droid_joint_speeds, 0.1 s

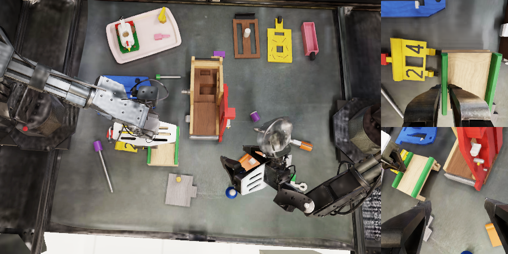R joints 40 8 26 -61 64 143, -101 -74 143, 54 58 -61, 45 -81 -38, 62. L joints -10 5 28 1 57 -105, -73 149 65, 0 1 -100, 2 -100 -1, 9. Camera -225 26 863, 25 2 -97, 5 -100 0

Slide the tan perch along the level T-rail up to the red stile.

[-0.01, 0.00, 0.00, 0.00, -0.01, 0.00, 0.00, -0.04, 0.11, -0.10, -0.01, 0.00, -0.04, 0.93]
